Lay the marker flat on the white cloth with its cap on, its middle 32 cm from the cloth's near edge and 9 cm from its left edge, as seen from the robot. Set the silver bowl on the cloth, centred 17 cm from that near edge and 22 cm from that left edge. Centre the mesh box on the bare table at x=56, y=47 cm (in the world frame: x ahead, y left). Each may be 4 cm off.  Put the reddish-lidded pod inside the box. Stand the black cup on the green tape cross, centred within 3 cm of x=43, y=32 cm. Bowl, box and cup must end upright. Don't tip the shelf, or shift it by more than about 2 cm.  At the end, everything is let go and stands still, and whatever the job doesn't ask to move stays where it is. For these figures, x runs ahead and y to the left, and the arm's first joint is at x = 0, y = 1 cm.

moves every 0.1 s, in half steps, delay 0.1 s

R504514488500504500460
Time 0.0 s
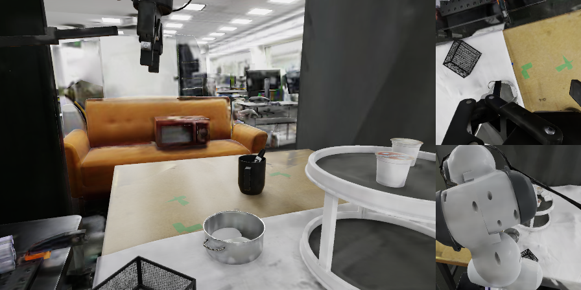C513 R467497393492599489493511599089e380400329

R506530476501508498460
R513556453502516496460
R519578433503522495460
R521600414505528494462
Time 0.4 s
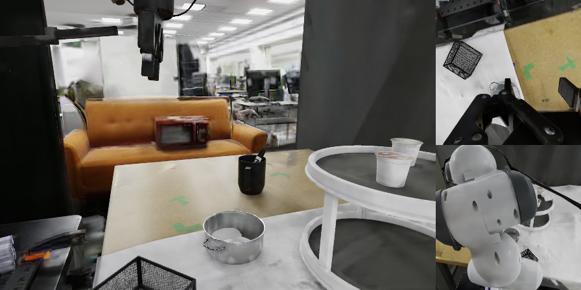C513 R468501390492599489496511599061e380400329

R521612403505532494472
R521620398506534492482
R519622397506536492492
R519622397506536492500
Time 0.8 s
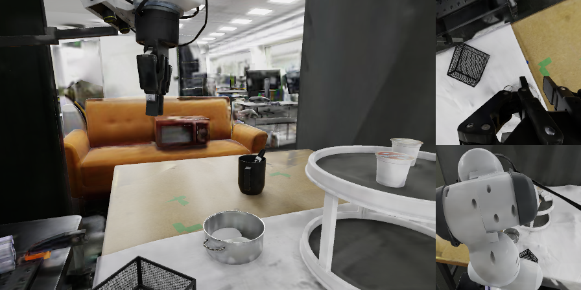C513 R472517376493599492510509599028e382399330

R520620400506536492500
R522620401506536492500
R522622401504536493500
R522622401504536493500
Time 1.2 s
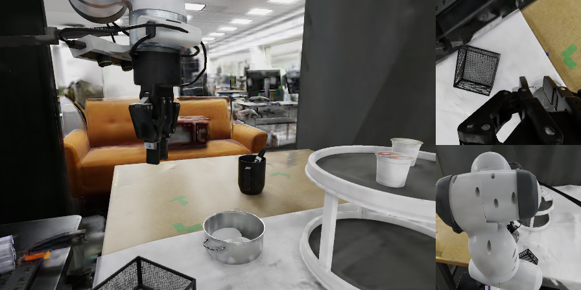C513 R475535361495600496527505596028e389399331

R522622399503536495500
R521612410503532495500
R520602418502528496500
R516582438502522496500
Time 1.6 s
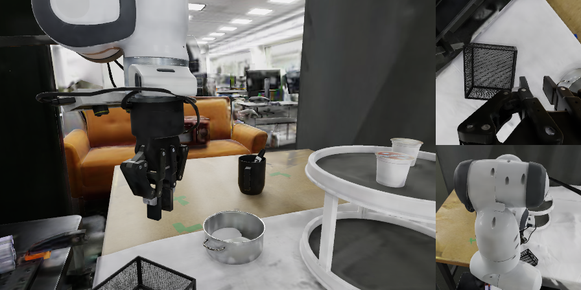C513 R479551347498600499543502590028e405399331

R513564453501516498500
R507538472501510498500
R507518486501506498500
R510504494
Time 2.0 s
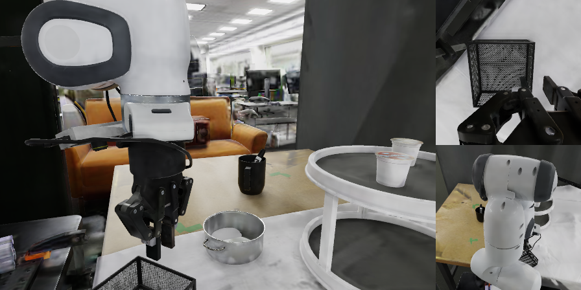C513 R479561340498600500549501587028e417402330

R509498496
R507498495
R505498494
R505498494
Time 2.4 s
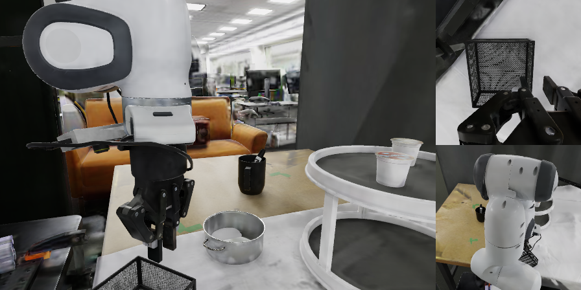C513 R480561340499600501549500587028e418402330

R503500495
hold
hold
hold
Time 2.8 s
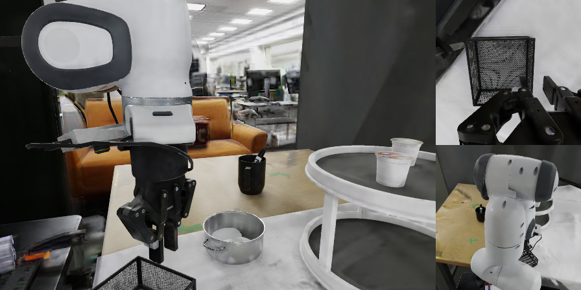C513 R481561340499600501550500586028e418402329

hold
R498518504
R496536507498500499500
R496554507
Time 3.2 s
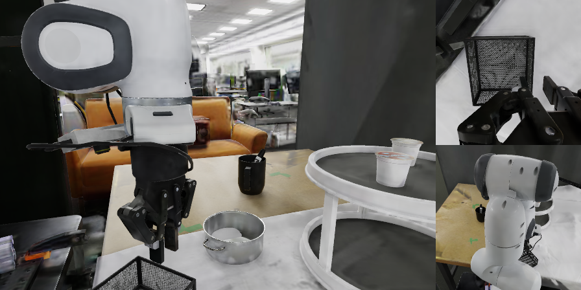C513 R481562340500600500550500587028e419402329

R495566506
R495564509
R498556508
R503538508
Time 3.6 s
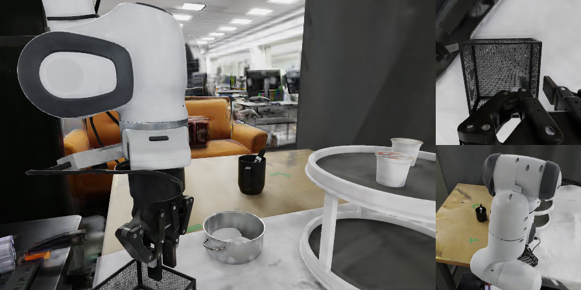C513 R480569340500600500550500586028e428406329

R505522507
R506510505499500502472
R506502505500500500472
R504500505500500500475
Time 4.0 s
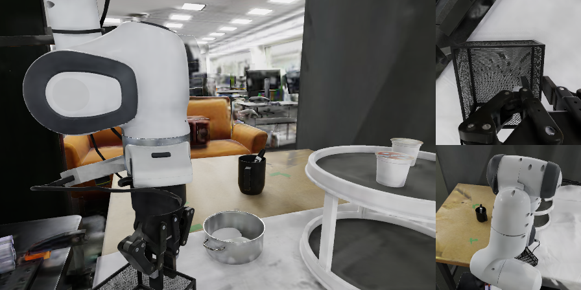C513 R480573340500600500551500586020e433408330

R500500504500500500485
R498502504499500502495
R499500502
R497484501
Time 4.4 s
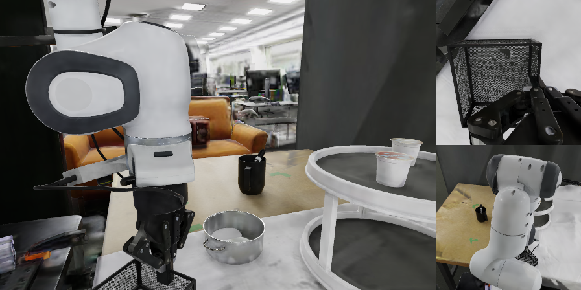C513 R480573340500600500550500586003e433408330

R497466501
R498440499
R496416498
R496412491
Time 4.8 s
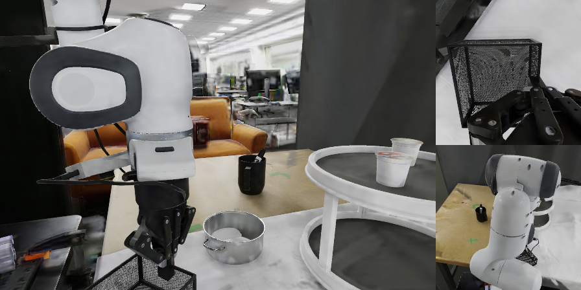C513 R481570342499600500552500586003e430407330

R493416487
R486440484
R481462484
R479478485
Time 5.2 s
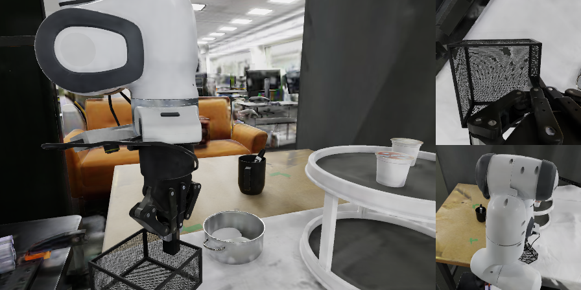C513 R483561342500600500552500585003e420403330

R479486485
R482490486
R484488487
R488488489
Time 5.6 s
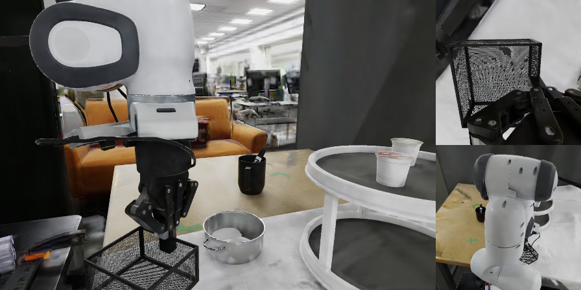C513 R481560342500600500552500586003e418402330

R492490494
R495492497
R498496499
hold
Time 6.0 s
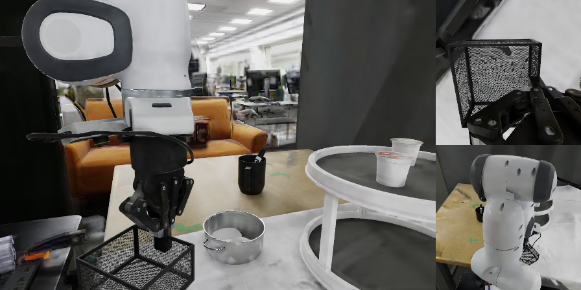C513 R480559340499600500550501586003e415401330

hold
R502504501
R502504501
R502504501
R502504501
R502504501
R502504501
R502504501
R502504501
R502504501
R504502502
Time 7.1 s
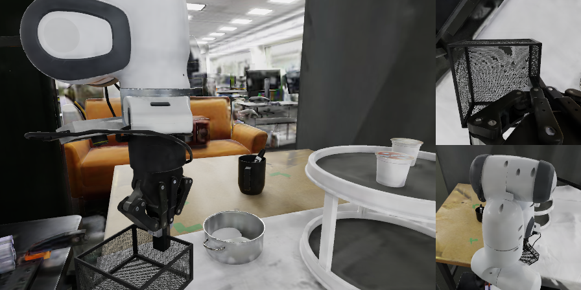C513 R480559340499600500550501586003e415401330

R504500502
R506500501
R506500501
R506500501
hold
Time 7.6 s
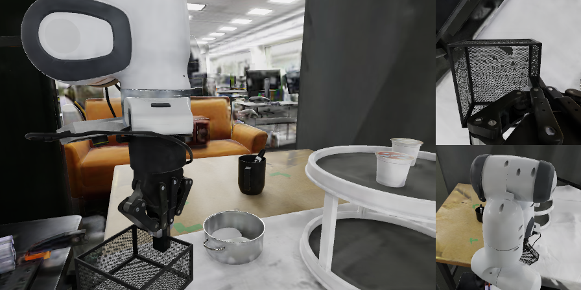C513 R480559341499600500550501586003e415401330

hold
hold
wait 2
R501482512501498498497
R501464525501496498497
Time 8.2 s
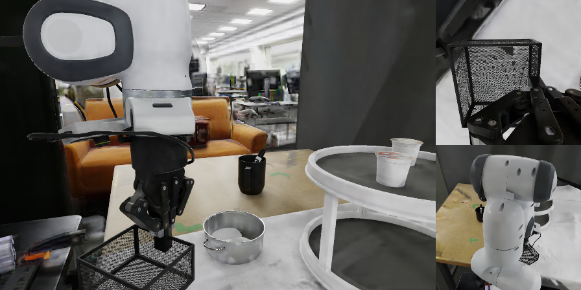C513 R480559341499600500550501586003e415401330

R504456567499486497497
R503448605498478499497
R501456642497470501497
R502466663497470501497
